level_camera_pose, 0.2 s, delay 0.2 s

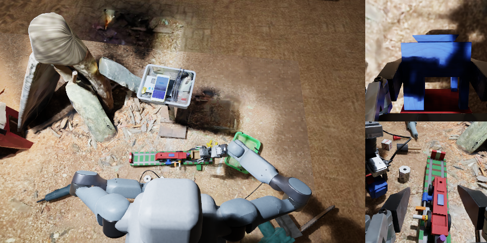R 39 1260 316, -87 49 0, -11 -19 98, 59. L -126 1516 137, 17 98 8, 75 -7 -65, 64. Camera 1568, 0 92 40, 100 0 0
R510815329413549500489481598059 L469879284517598508575493435064

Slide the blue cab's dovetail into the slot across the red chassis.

R510817325412541522504459591082 L475866294534594504584471454023
